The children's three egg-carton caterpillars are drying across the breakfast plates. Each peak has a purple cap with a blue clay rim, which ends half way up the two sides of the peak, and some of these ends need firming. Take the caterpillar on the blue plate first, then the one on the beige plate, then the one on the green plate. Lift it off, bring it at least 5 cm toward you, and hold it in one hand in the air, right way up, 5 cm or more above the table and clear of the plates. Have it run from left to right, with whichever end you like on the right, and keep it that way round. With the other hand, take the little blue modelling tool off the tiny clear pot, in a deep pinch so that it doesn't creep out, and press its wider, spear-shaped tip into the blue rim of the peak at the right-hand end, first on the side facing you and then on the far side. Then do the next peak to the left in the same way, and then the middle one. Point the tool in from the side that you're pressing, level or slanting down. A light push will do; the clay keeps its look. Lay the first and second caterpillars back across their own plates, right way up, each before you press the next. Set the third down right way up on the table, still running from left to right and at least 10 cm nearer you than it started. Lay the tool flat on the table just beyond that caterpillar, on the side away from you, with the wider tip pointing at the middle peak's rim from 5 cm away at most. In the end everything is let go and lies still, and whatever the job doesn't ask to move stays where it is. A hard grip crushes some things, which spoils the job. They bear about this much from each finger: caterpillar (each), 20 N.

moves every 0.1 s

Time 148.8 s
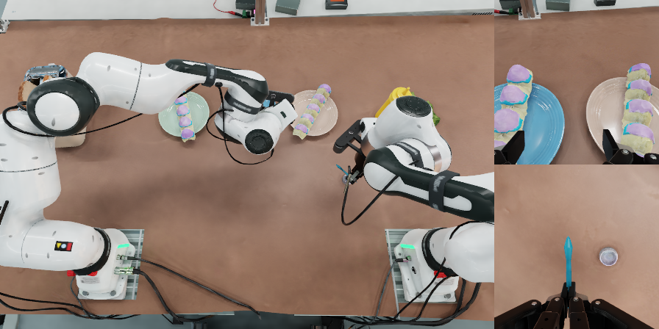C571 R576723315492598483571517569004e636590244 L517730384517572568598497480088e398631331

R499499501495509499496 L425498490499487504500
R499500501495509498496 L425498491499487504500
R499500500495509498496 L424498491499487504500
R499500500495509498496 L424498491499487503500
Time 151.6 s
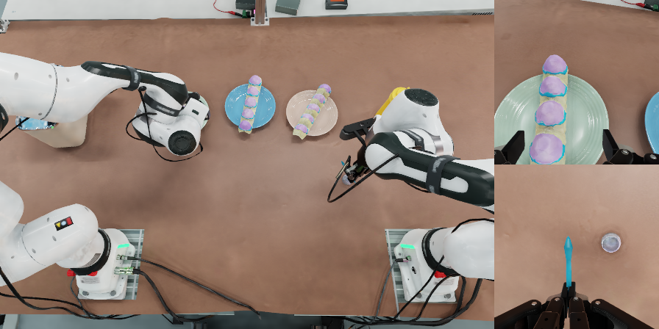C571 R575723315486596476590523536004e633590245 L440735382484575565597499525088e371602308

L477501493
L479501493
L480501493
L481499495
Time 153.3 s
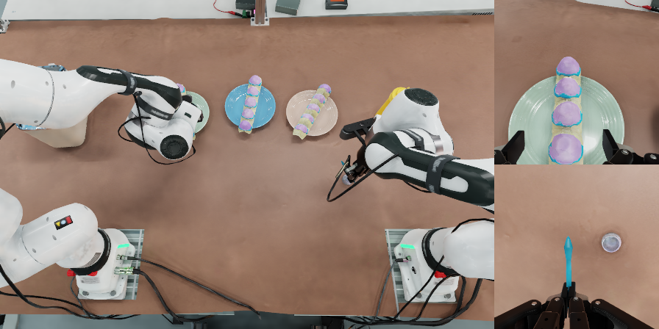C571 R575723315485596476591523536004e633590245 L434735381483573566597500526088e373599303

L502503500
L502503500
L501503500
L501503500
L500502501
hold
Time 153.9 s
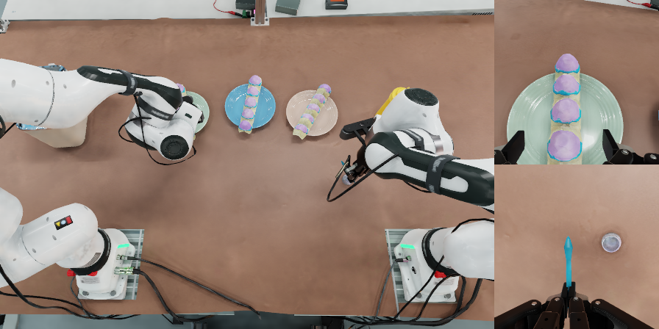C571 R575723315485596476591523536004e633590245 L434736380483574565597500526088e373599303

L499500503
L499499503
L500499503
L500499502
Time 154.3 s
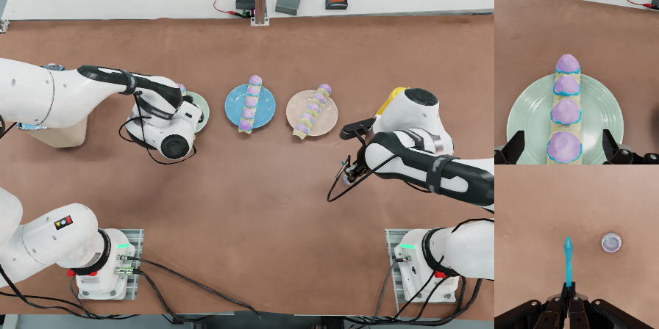C571 R575723315485596476591523536004e633590245 L434735380483574565597500526088e373600304

hold
hold
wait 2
L499512500
L499522500
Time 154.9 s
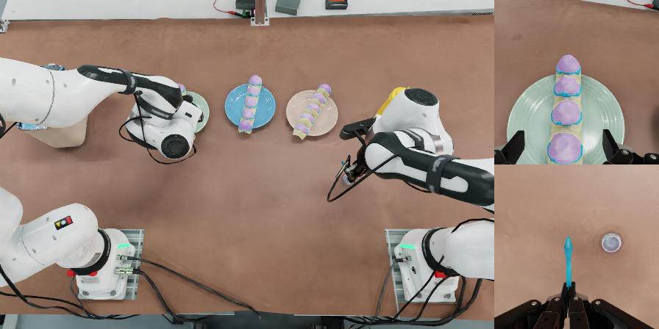C571 R575723315485596476591523536004e633590245 L434736381482574565596500526088e373600305

L500528500
L503525500
L504522500
L504518502
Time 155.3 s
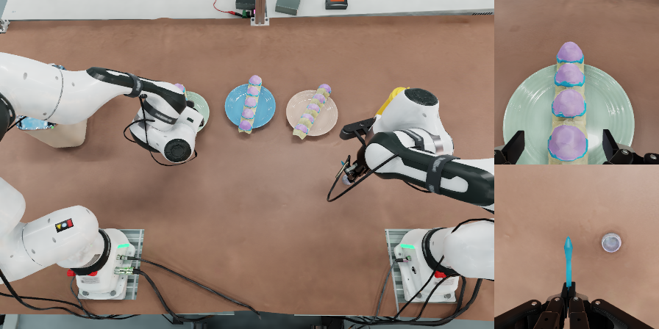C571 R575723315485596476591523536004e633590245 L433744380481574564597502526088e371605311

L503514503
L503512503
L503510503
L504509503
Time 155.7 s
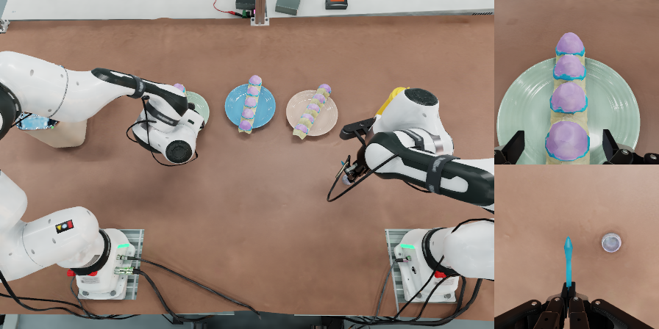C571 R575723315485596476591523536004e633590245 L433748380481575564597502526088e371608316

L504508503
L503508502
L503505502
L503502502
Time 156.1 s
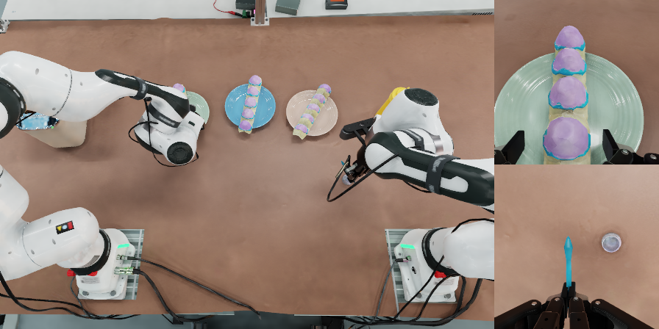C571 R575723315485596476591523536004e633590245 L433751380481575564597502526088e371610318

L503499502
L503497503
L502497502
L502498501
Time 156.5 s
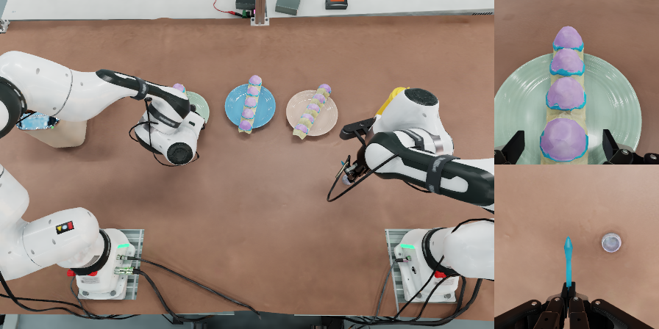C571 R575723315485596476591523536004e633590245 L433751381482574564597500526088e370611318

hold
hold
hold
hold
hold
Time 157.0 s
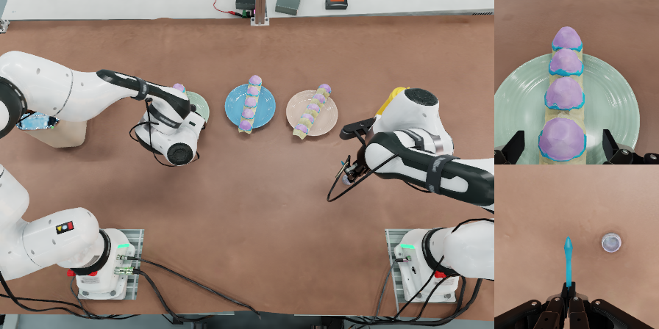C571 R575723315485596476591523536004e633590245 L434751381483574565597500526088e371611318

L499500500500500500465
L499502499500500500465
L499502499500500500466
L499503499499500500484
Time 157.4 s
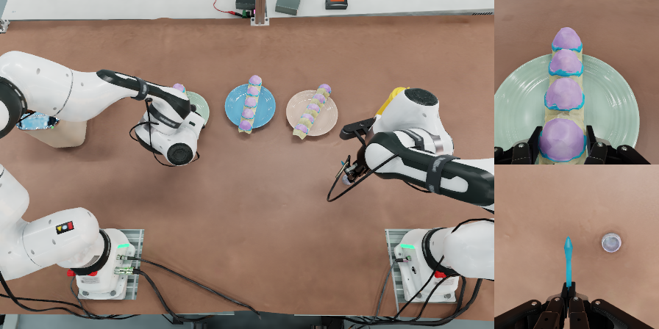C571 R575723315485596476591523536004e633590245 L434751381483574565597500526053e371611318

L499503499
L499503498
L499503498
L499503498
L500503498
L500503498
L501503498
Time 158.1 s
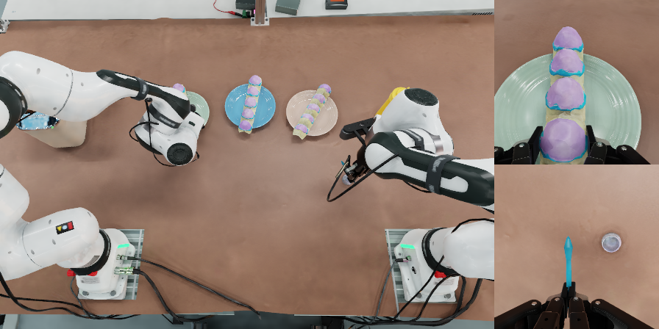C571 R575723315485596476591523536004e633590245 L433751381482574565597500526053e370611319

L501502499
hold
hold
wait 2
L500500500500501501493
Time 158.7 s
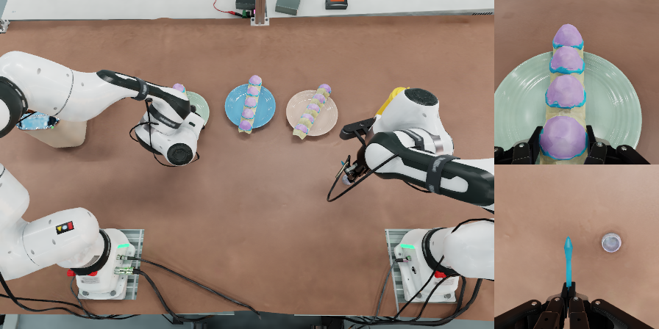C571 R575723315485596476591523536004e633590245 L434751381483574564597500526052e370611319

L500500500500501501493
hold
hold
hold
hold
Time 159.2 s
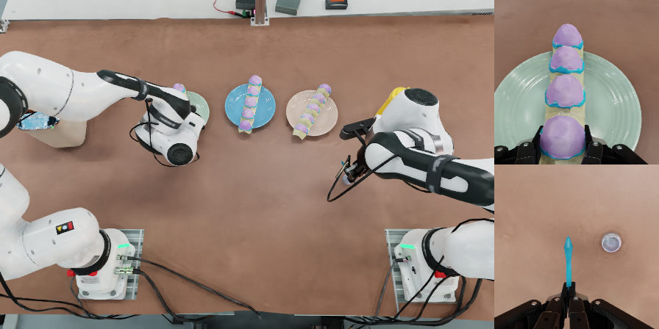C571 R575723315485596476591523536004e633590245 L434752381483574565597500526046e370611319

hold
hold
L500485500
L500471500
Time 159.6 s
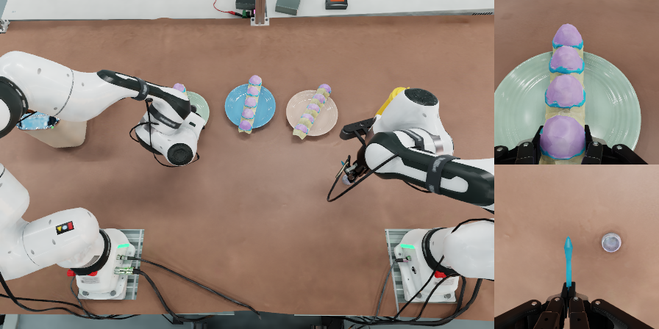C571 R575723315485596476591523536004e633590245 L434751381483575565597501525046e370611318

L501457500
L499444499501501500500
L495436499502502500500
L490447497502501502500
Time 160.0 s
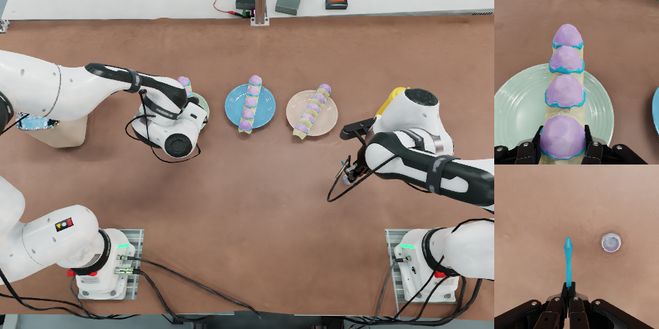C571 R575723315485596476591523536004e633590245 L439739382488576564598497522046e370605311

L494459489503508503500
L503470481503515504500
L512482475502521503500
L516488476503524503500
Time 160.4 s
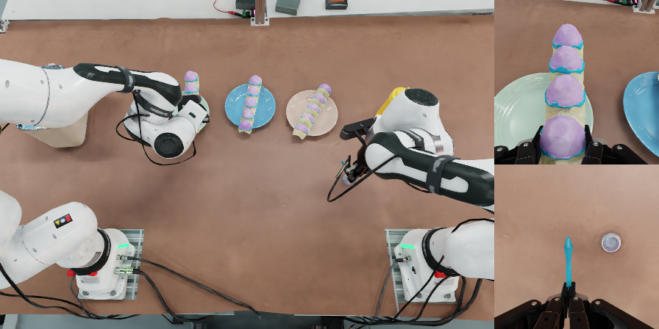C571 R575723315485596476591523536004e633590245 L446731379499575566600497505046e373598301

L517493478503525503500
L518497479502525503500
L520498480502525502500
L522498481502526502500
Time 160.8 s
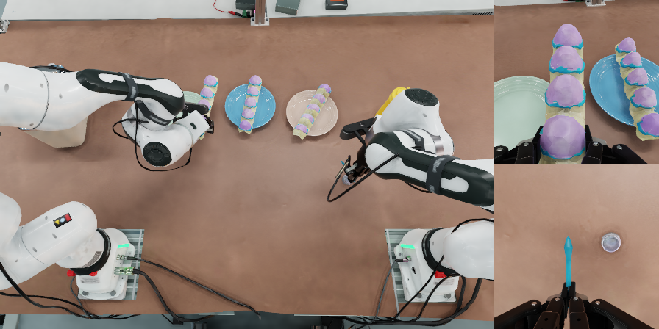C571 R575723315485596476591523536004e633590245 L454730373516573566598498478046e373597300

L524499480501526501500
L527500480501526501500
L531501481500527500500
L535501482499527499500
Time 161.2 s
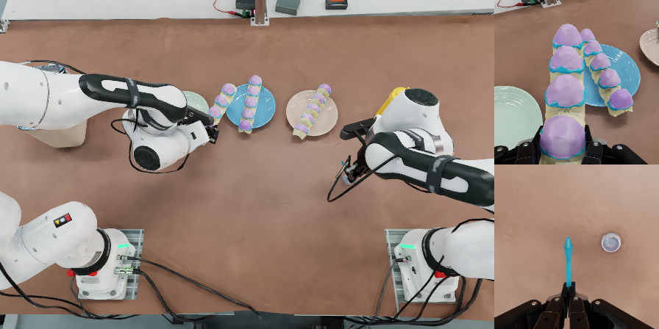C571 R575723315485596476591523536004e633590245 L462730367532572561588502452046e372598301

L538501483498527498500
L539501484498527497500
L540502483498528497500
L540502483498528497500
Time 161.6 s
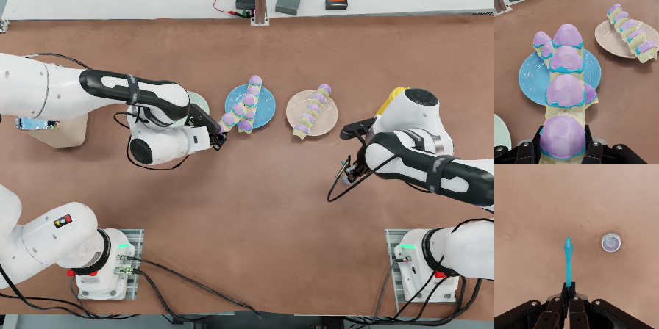C571 R575723315485596476591523536004e633590245 L472730362547572550571502430046e369603309

L541502482498528498500
L541501482498528498500
L542500482498528497500e499532535
Re495501498 L542499482499528497500e503532534
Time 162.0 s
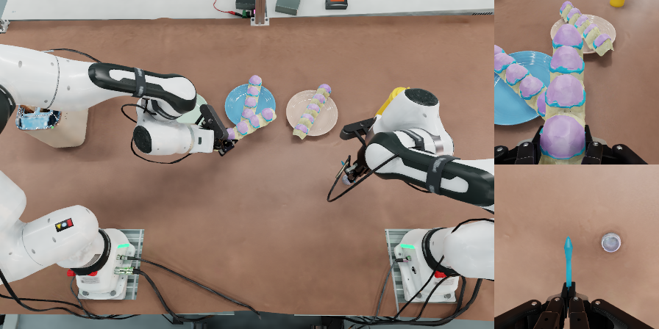C571 R575723315485596476591523536004e633590245 L482731357559573534548502413046e369610317

Re495501497 L541499483499528497500
L541499483498528497500
R486499501 L541499483498528497500
R473499501 L542497483499528497500e533526522
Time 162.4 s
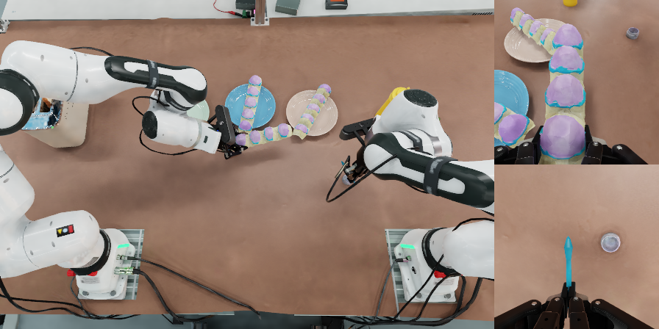C571 R575723315486596477591522536004e631590245 L492732351567573516522501402046e374617324

R459500503 L537496486499523497500
R449502505 L530495489499518497500
R444505506 L523495493499514497500
R443509509497501501496 L514494496499509498500
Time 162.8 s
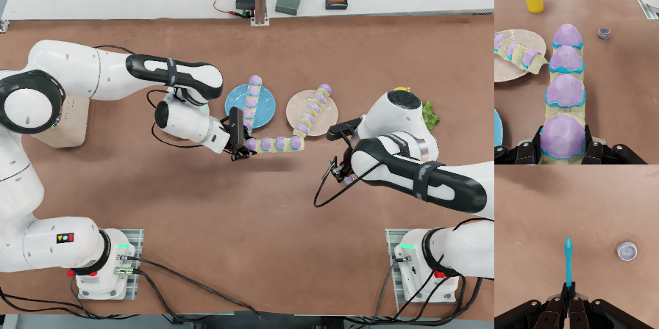C571 R564721315486597479590521537004e629590247 L501733347569572504504502400046e383621327

R446511512496501501496 L508494499499506498500
R452511514496501501496 L505493501499503498500
R459511515496501500496 L503493500
R469510513497501500496 L503493500
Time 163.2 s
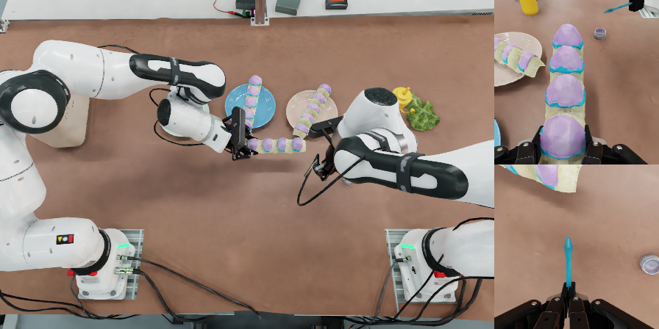C571 R552722316485596478590522536004e626589257 L501733347569572502501502400046e384622328

R474510513 L503493500
R478509513 L503493500
R481509513 L503494500
R482508512 L502496499
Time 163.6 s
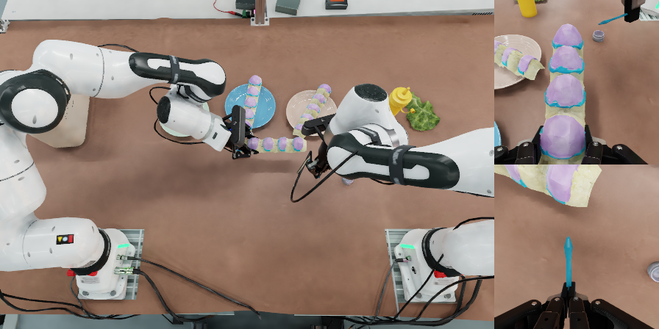C571 R548723318485596477590523536004e625589263 L502732348570572501500501400046e384623328

R482509512 L501498499
R483509512
R482509512
R484509510 L498499501
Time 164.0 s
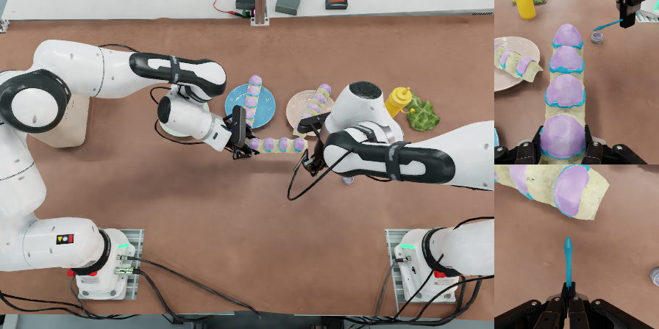C571 R545723320485596477590523536004e624589267 L503731347570571500499501400046e384623329

R486509509 L498499501
R489509507
R491509507
R492508507
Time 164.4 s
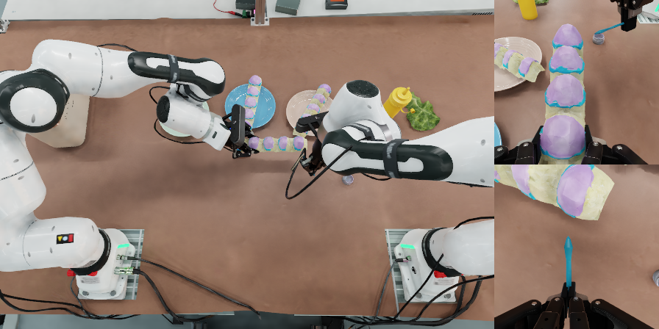C571 R544723321485596476590523536004e623589268 L502731348571571500500501400046e383623329

R492508507 L499501498
R492508505 L499501498
R494508502 L499501498
R497506500 L499501498
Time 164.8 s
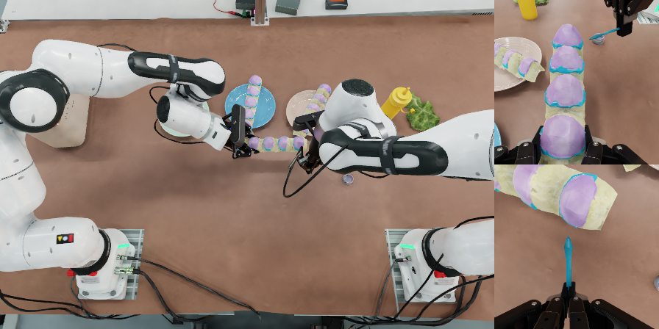C571 R542724322485596477591523536004e623589272 L502731348571571500500501400046e383623329

R499503499 L499501498
L499501498
R502498499
R502498499
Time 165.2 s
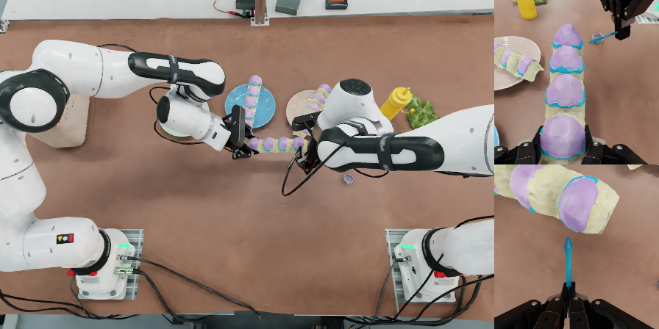C571 R542725322485596475591524535004e622590275 L502731347570571500500500400046e383623329

R503498499
R503498499
R503498499
R503498500
R503498500
R503498499
R503498499
R503499499
